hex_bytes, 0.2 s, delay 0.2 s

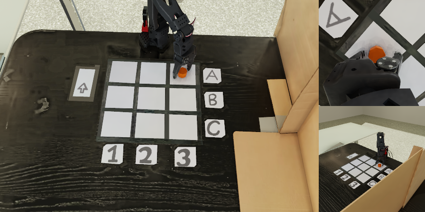R 110 776 622, 13 98 -13, -77 2 -64, 54. Camera 795, 3 85 53, 100 -3 0

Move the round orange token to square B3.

7F88237FC800800800A86
